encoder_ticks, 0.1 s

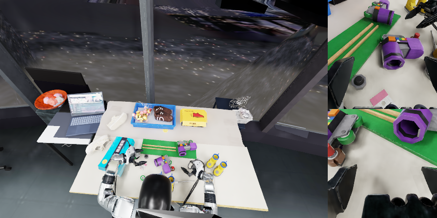R joints -13 -39 -5 0 24 31 52, 317 -166 39, 59 67 -45, 69 -71 -16, 83. L joints -22 48 7 -6 -33 36 -68, 305 127 121, 39 -87 -31, -89 -44 13, 83. Camera -85 -15 1019, 67 5 -74, 11 -99 3
1895,1607,1991,2043,2320,2396,2637,83,1798,2595,2129,1980,1674,2456,1278,83

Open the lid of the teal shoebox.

1895,1607,1991,2043,2320,2396,2637,83,1849,2593,2157,1861,1674,2520,1391,83
